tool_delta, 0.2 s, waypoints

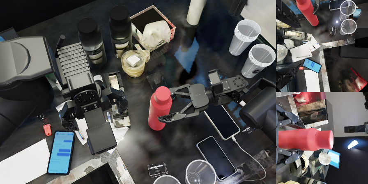R 61 704 290, -95 26 -18, -18 0 98, 60. L -100 591 207, 0 100 0, -93 0 -36, 108. Camera 889, 0 90 44, 100 0 0

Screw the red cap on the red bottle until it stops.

R496535470475500507486 L499515500500500495500
